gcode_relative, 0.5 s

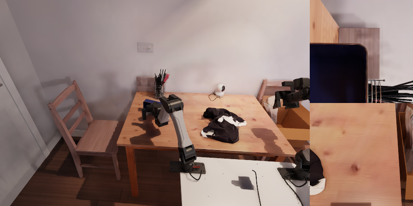R 335 -299 232, 72 2 -69, 3 -100 0, 74. L 518 524 104, 91 42 -4, 3 2 100, 22. Camera -601 446 852, 83 6 -55, 7 -100 0

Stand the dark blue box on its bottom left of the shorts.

T2 G91 G1 X0.2 Y0.2 Z4.3 A0.0 B0.0 C0.0 S0.0
